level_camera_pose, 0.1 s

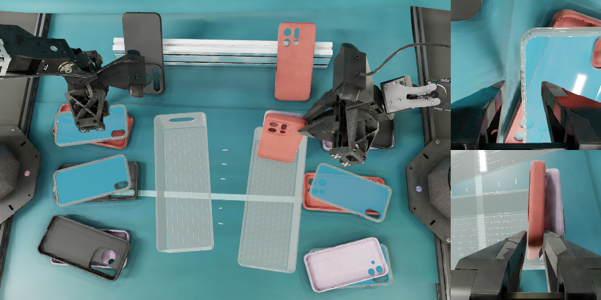R 125 639 229, -74 67 1, 16 17 97, 11. L -271 764 320, -1 100 0, 12 0 -99, 29. Camera 790, -2 96 28, 100 2 0
R531660307426567501516517597011 L432691330499600500512500401029

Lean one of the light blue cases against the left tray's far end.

R531660307426567501516517597000 L432690330499600500512500401029
